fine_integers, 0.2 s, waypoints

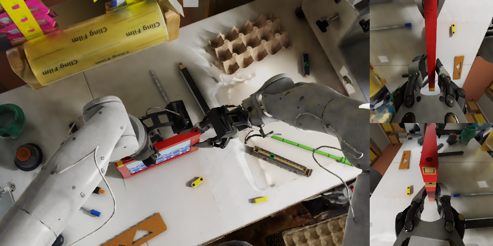R 437 -122 79, 0 95 -30, 100 0 0, 21. L 437 -18 151, 0 -26 -97, -100 1 0, 19. Camera 200 2 1063, 28 -12 -95, -39 -92 0
43659,-12191,7860,-14310,-14247,-10528,2108,43681,-1828,15147,20701,-20927,2748,1918

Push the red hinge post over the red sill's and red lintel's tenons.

43575,-12064,7847,-14302,-14229,-10534,3422,43644,-1936,15150,20649,-20952,2732,462
